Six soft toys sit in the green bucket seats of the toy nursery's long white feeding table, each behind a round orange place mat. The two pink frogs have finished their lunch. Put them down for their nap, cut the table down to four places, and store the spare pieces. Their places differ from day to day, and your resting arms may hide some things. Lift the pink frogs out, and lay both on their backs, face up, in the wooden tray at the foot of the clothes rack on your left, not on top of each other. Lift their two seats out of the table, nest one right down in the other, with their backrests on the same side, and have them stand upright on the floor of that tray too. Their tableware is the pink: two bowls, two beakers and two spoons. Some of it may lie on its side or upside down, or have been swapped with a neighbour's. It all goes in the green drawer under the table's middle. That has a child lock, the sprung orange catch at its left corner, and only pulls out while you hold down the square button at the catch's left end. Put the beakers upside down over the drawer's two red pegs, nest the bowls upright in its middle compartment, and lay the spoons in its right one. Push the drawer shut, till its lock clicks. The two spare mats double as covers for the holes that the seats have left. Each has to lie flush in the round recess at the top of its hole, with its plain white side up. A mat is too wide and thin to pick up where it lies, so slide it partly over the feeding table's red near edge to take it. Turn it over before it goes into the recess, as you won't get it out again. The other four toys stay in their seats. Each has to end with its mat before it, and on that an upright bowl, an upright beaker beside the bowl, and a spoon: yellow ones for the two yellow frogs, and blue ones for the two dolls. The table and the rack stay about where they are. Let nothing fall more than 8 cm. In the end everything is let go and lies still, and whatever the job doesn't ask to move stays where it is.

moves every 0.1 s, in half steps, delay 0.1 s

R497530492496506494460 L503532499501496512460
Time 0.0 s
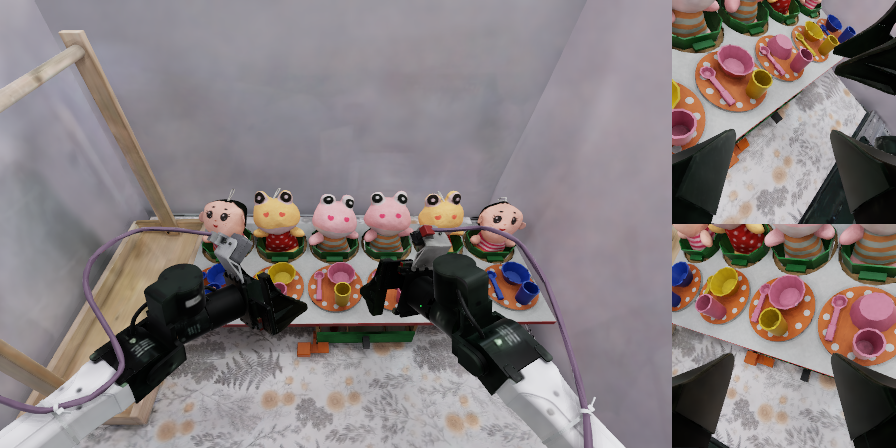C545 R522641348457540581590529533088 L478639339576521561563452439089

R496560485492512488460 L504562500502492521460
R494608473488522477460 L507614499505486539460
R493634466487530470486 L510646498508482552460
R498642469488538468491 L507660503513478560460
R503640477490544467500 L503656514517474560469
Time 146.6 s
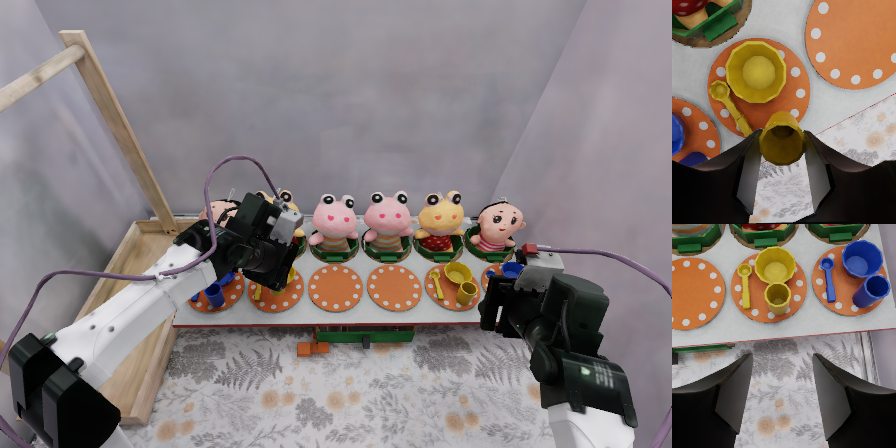C545 R578644339507551586600499493054 L468657360528582550588499453037

hold
hold
hold
L501512503503498499490
L505526504505498498490
L505542504
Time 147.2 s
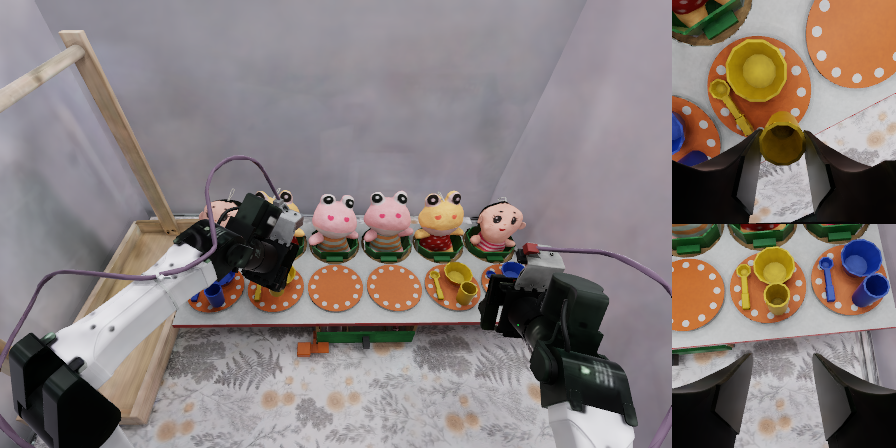C545 R578644339507551586600499492054 L467657360527582550588499453037

L504552502
L505544502506500496490
L508534506510500493490
L508514506510500493490
L508500506510500493490
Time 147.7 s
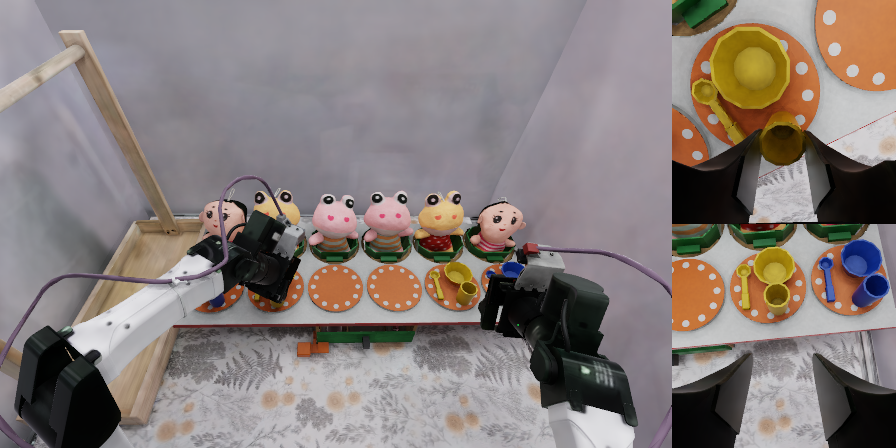C545 R578644339507551586600499492054 L467668360526584549588500453038

L506496501507500494490
L505498498504500495490
L503498497
L502498496
L502496496
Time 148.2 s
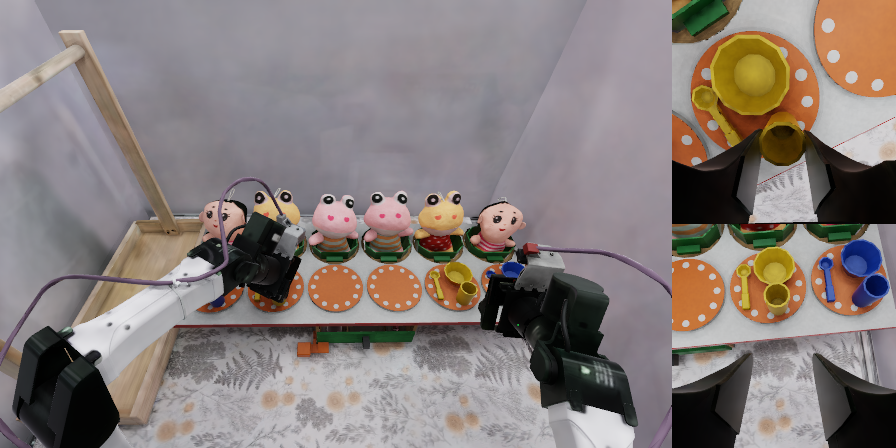C545 R578644339507551586600499492054 L468668361527582550588500453038

L502496496
L502496496
L502498496
L503498499
hold
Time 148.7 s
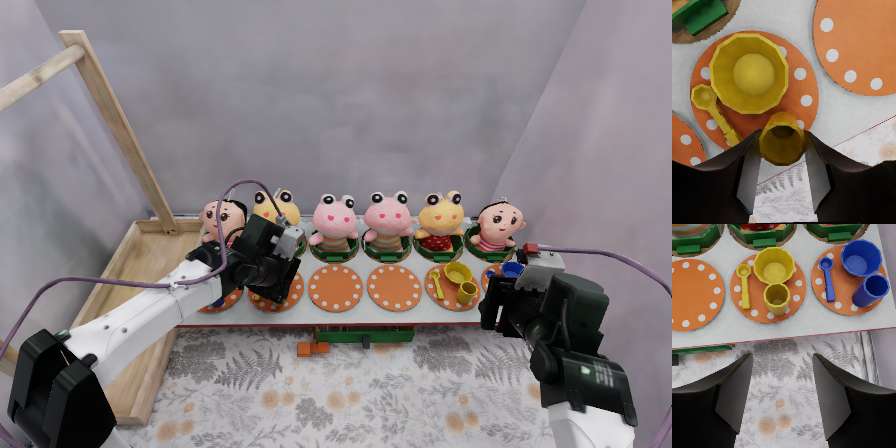C545 R578644339507551586600499492054 L468668361527581551588500453038

hold
hold
R483496523503498497500 L500498500501498498517
R465494546507496494500 L500498500500498500517
R436486586513492490500 L500498500500498500516
R421480616518494488500
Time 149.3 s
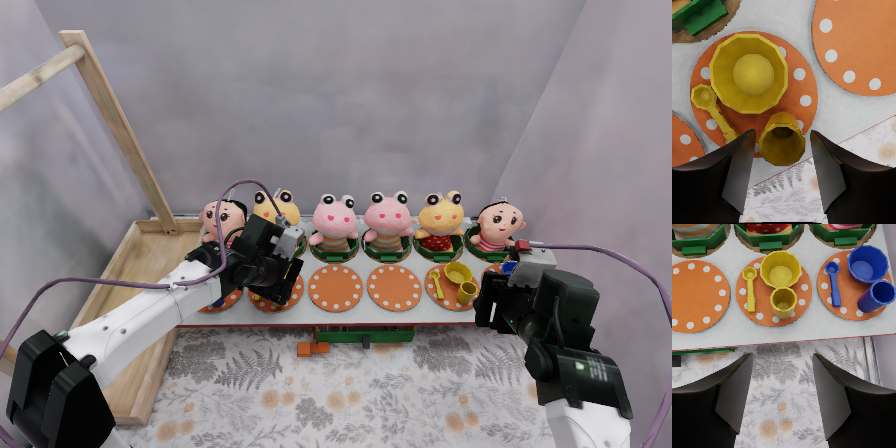C545 R574644343505550586600498496054 L468668361528581552588500453052

R416472638524498484500 L499474497
R414462650529502484500 L496446494
R415454653533504484500 L495420491
R415442655537504486500 L494402489
R411440653540502485500 L472418475502496501500
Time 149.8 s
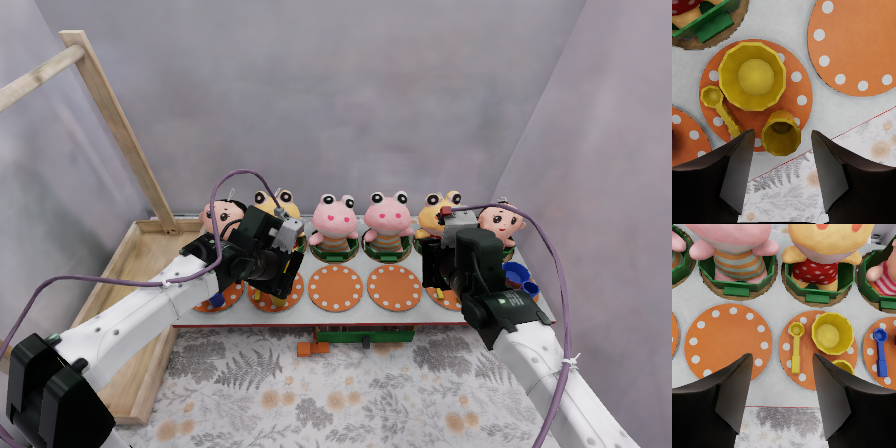C545 R553645368500545589599488506054 L469660361529579553589499454053

R409444652538500484500 L451442461504492502500
R411450644534498482500 L410468441512482499500
R411450638532496481500 L378480434521472496500
R424454618529496484500 L351486432532464492500
R432460599524496484500 L341474445542458488500
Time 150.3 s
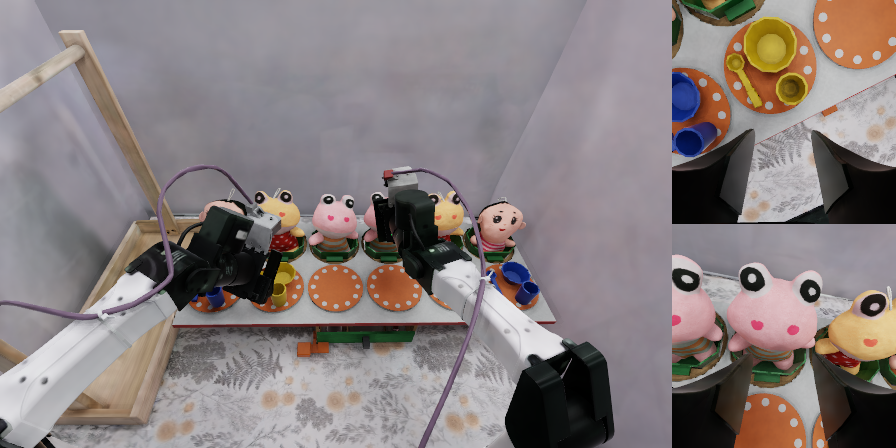C545 R534639397500530595597478507054 L457650350528574561591500459053

R450466574519498487500 L357470462543460486500
R462472557516498488500 L375474471540464489500
R477482532511498490500 L408484486529472493500
R489488515508500492500 L429496493521480496500
R496492505504500495500 L461504505509490500500
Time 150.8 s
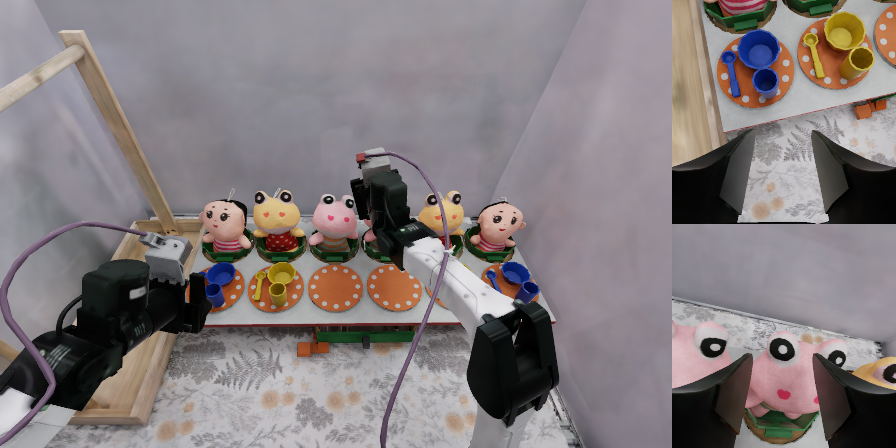C545 R525635411498521598596472508054 L431644338517553583598498481053

R497492501 L480506511504496502500
R497494501 L497510516
R497496501 L500514515
R497498501 L500514515496502505500
L501516513496502505500
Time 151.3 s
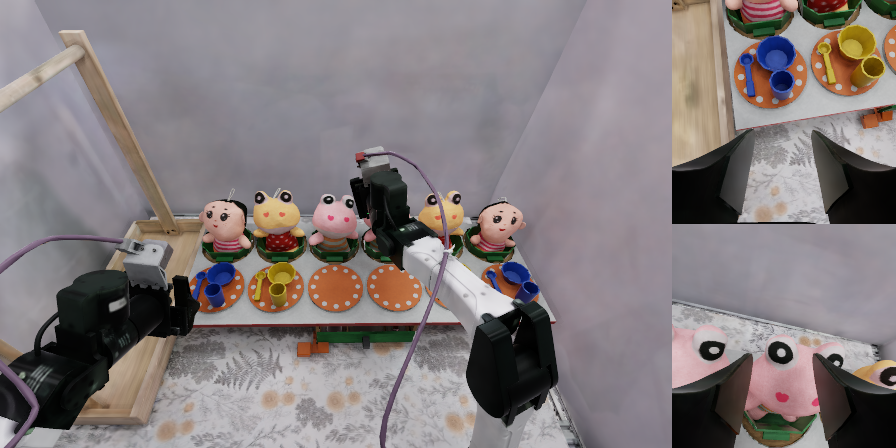C545 R525634411499520598596471507054 L428642338513548587599498486053

L500514511
L499508506
hold
hold
hold
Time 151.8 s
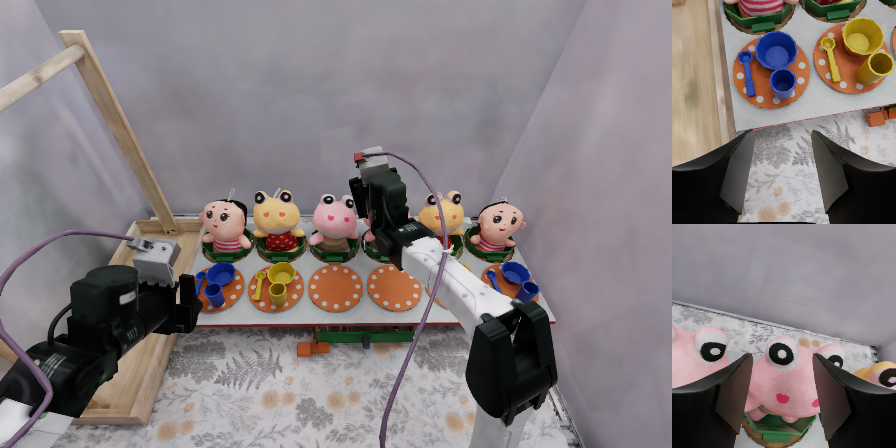C545 R524634411499519598595470507054 L428645340513551585599500485053

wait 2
R500504511
R501508522497502501500
R503514532
R507520534
R511526529
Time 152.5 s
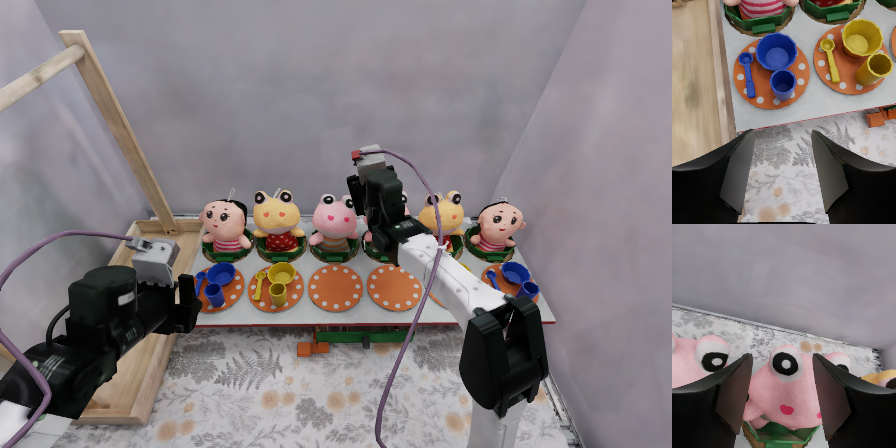C545 R523635414499519598595471507054 L428644339513550585599500485053

R512526527
R516524524
R517520521
R515518515
R515522511
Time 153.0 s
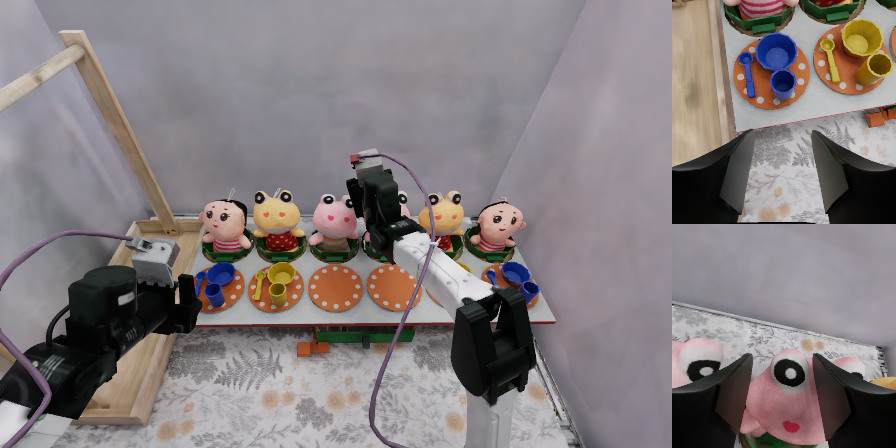C545 R524641418500521598595470506054 L428644339513550585599500485053

R512524507
R512528503
R510530502494498499500
R509528500494498499500
R509528500494498499500
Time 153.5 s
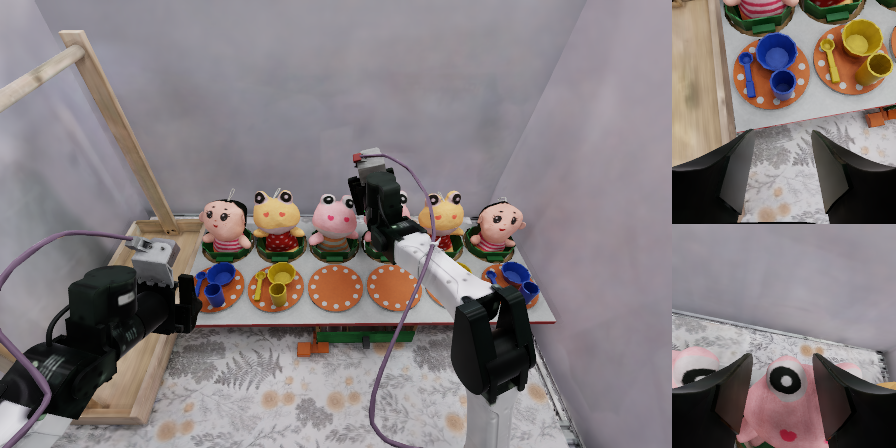C545 R525640420500518598596471505054 L428644339513550585599500485053

R509528500494498499500
R509526500494498499500
R506518501
R501508498
R498504499
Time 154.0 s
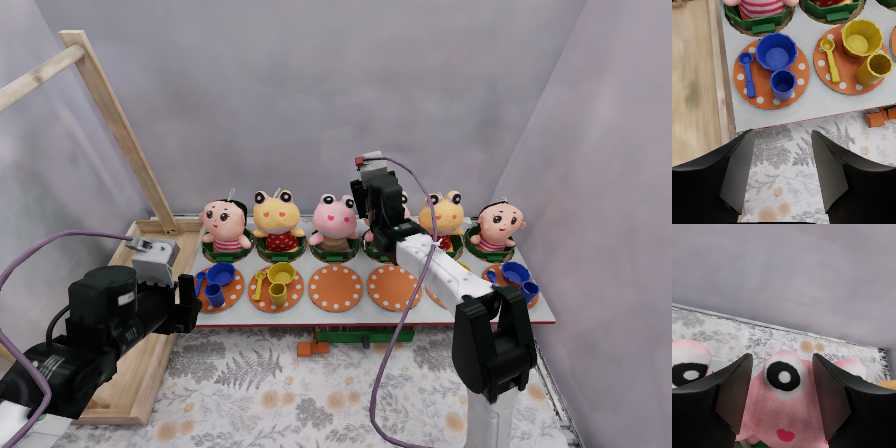C545 R526643420499520598595471507054 L428644339513550585599500485053

R499504497
hold
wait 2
R501502498500500500460
R501502498500500500460
R501502498498500499460
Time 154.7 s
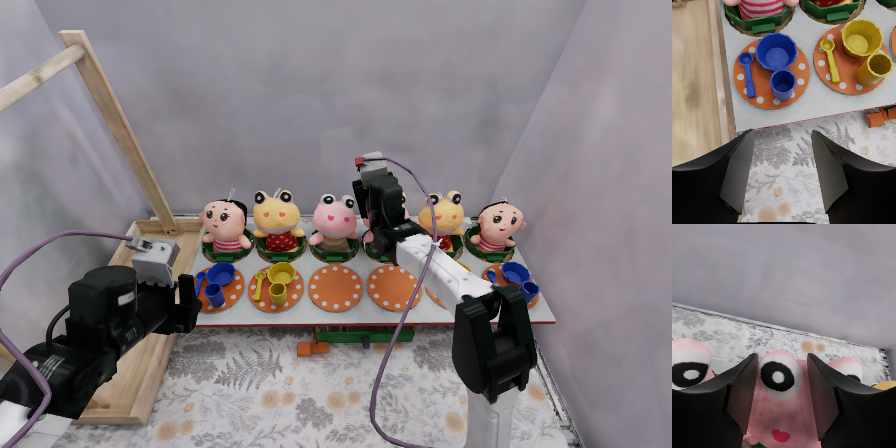C545 R526643420499520598595471507036 L428644339513550585599500485053

R500508496496500498474
R500506496496500498474
R502506496496500498474
R502506496
R502506496
R502506496
R501506498
R501506498
R501506498
R499506497
R501504498
R501504498
R501504498
R501504498
R501504498
R501504498
R499474497
R499444497
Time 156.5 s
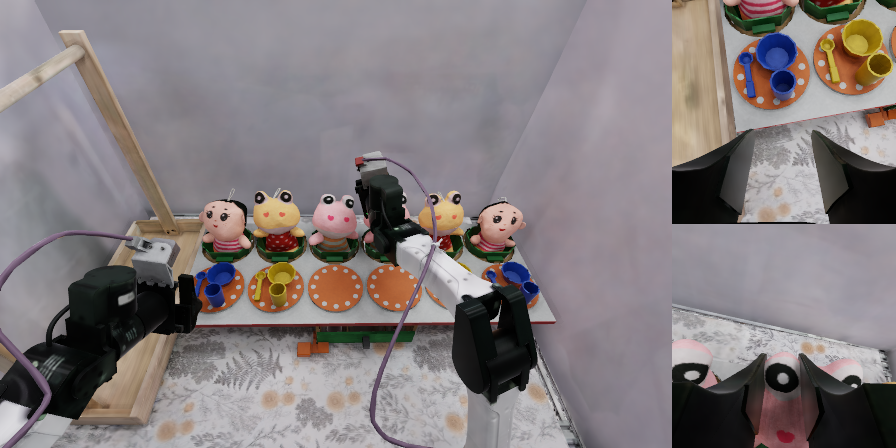C545 R526643420499520598595471507027 L428644339513550585599500485053

R500406496
R500372496
R500346485510504507490
R500342476512506512490
R501370433504514521490
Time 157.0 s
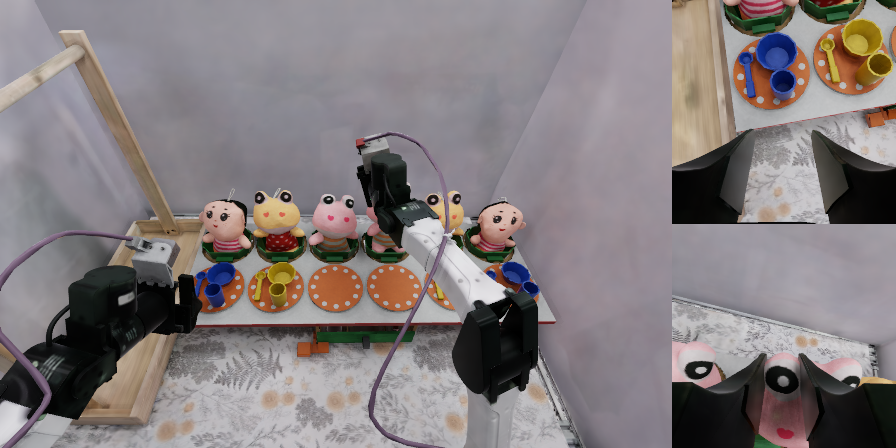C545 R526631417499528596595470510027 L428645339513550585599500485053

R499388393498520530490
R496396350493526541490
R498378325495532550490
R504380322498540558490
R508398333497544562490
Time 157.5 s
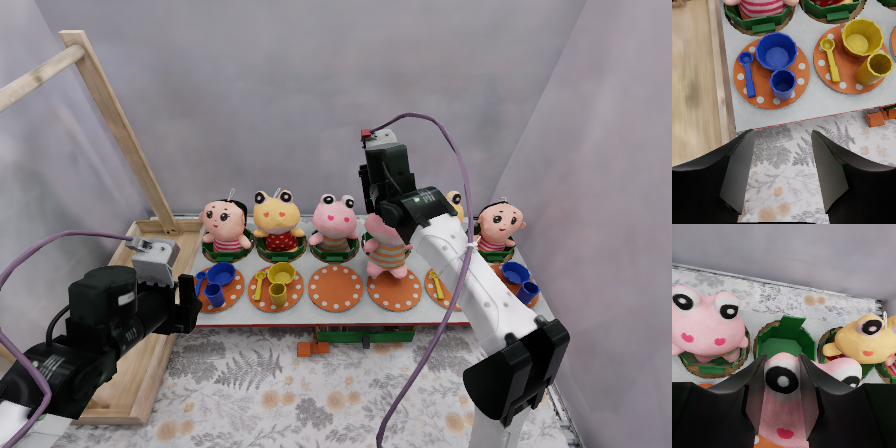C545 R525623394503544590598482505027 L428645339513551585599500485053

R508432362497542557490
R506462387495540552490
R503480408494538548490
R498486416497536547490
R492500403494540554490
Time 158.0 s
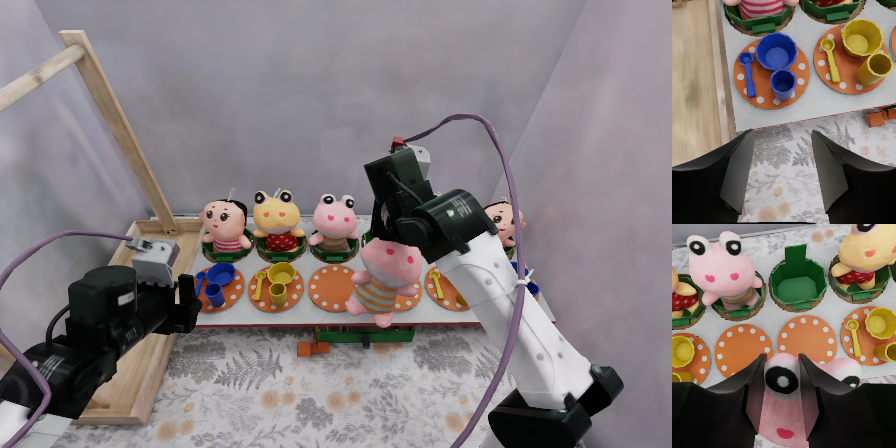C545 R525619366509558581599504486027 L428644339513550585599500485053

R490516389491544561490
R487536390488546562490
R482548402488546562490
R474548430491542560490
R466546452496536555490
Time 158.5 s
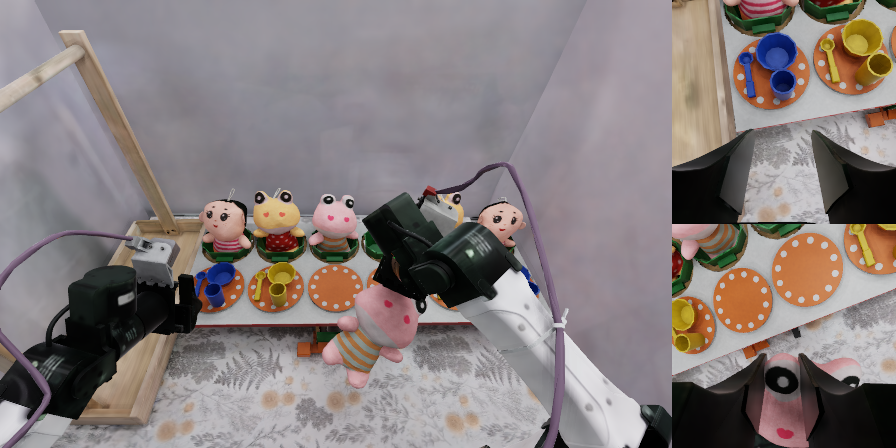C545 R527630341510573567590522462027 L428644339513550585599500485053

R459552464496534555490
R452560466497532557490
R442586464494536563490
R430606465494538569490
R420624478493538571490
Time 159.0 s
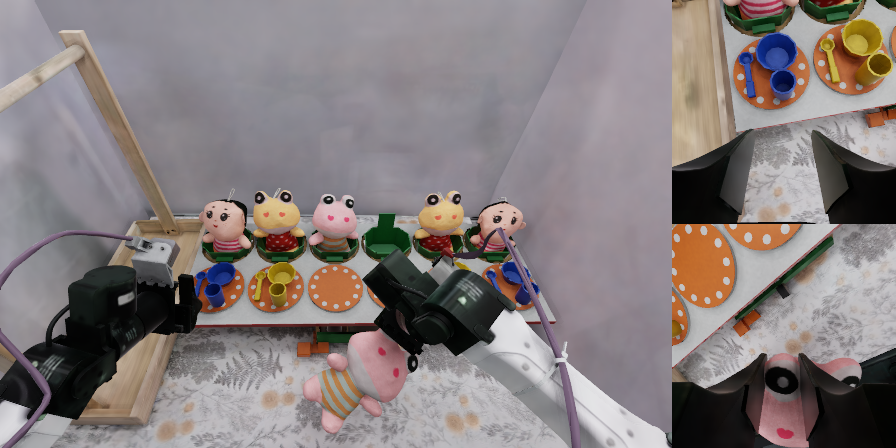C545 R527651326508585552576529441027 L428644339513550585599500485053

R411632494495538572490
R403620512498534569490
R398608523500532565490
R400578535502524555490
R404560541502520549490
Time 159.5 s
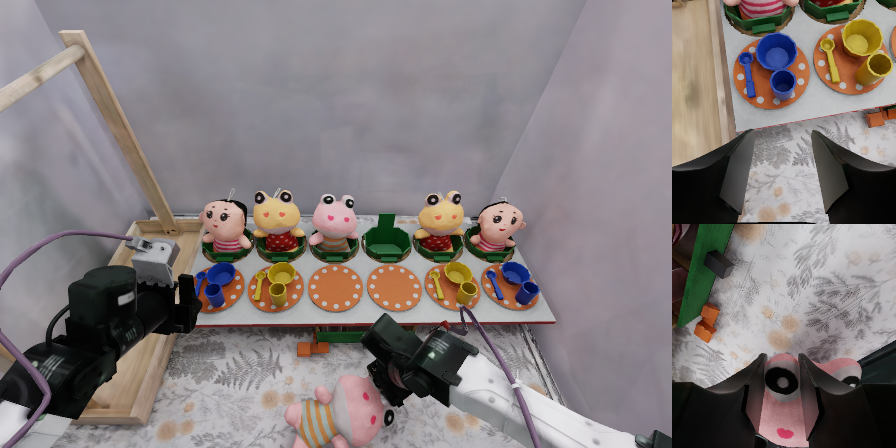C545 R523684316500593537554531422027 L428644339513550585599500485053

R410542546502512536490
R420534543501508529490
R424534543496506520490
R433542543488504512490
R441538540485504509490
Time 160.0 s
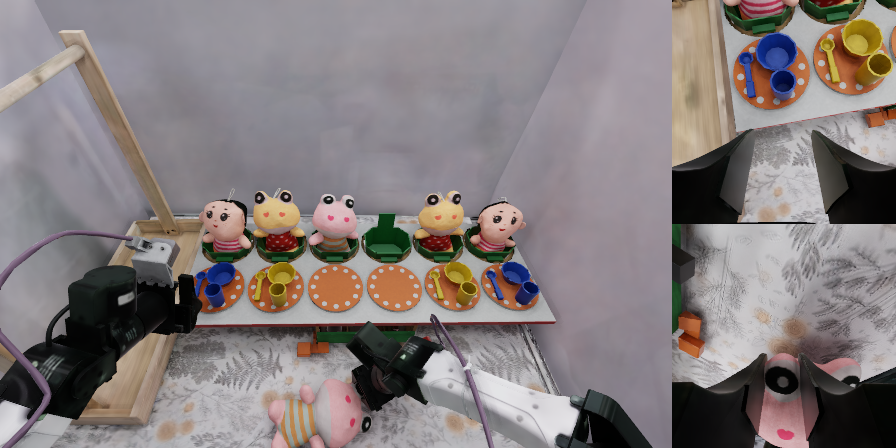C545 R515697316495596527546526415027 L428644339513550585599500485053

R442526542488502508490
R449502541499502513490
R456490540507500514490
R464486537511502514490
R466486538513502515490
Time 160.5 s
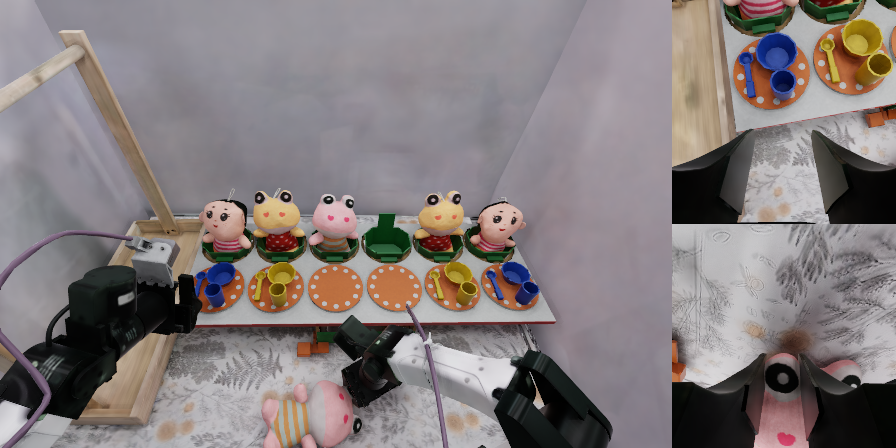C545 R511704317497599515545514412027 L428644339513550585599500485053

R467486536514502513490
R467486536514500513490
R470486535512500512490
R473486532510500511490
R478488525509500508490
R487492514507500505490
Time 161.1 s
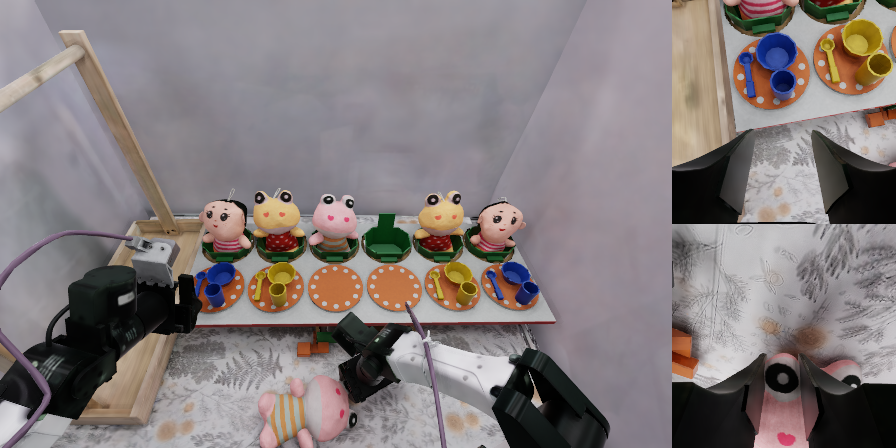C545 R508703320494598518544519412027 L428644339513550585599500485053

R493496506
hold
hold
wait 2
R503500499498500499528
R503500499498500499528
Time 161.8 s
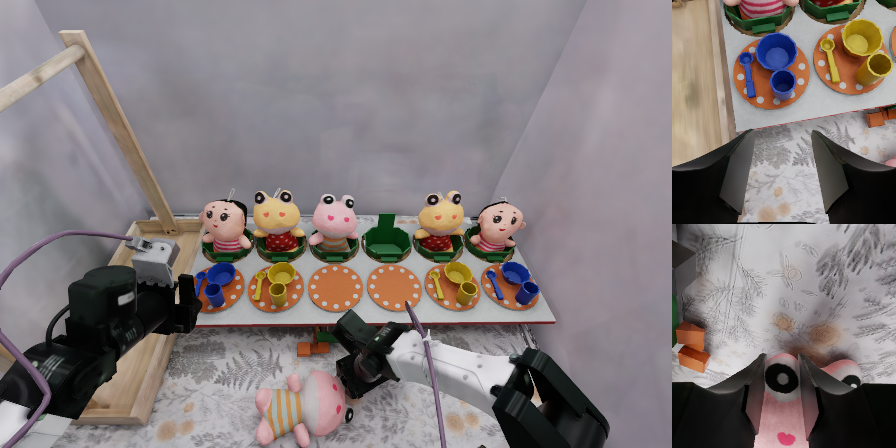C545 R507702322492598520544522413028 L428644339513550585599500485053

R503502497498500499526
R504504495
R505504493
R505504493
R505504493
R505504493 L526508496495506507500
R504504495 L550516491489514510500
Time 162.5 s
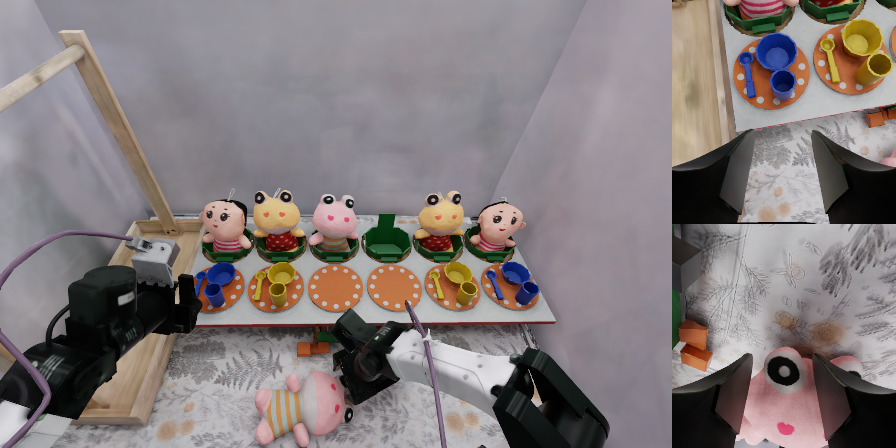C545 R507702322491598520544522413054 L428644339513550585599500485053

R508478497 L592530484480524520500
R511450500 L616544479475526528500
R510428502 L615554476472524534500
R506414507 L602556477472520534500
R507416503504498502500 L572550481478510530500
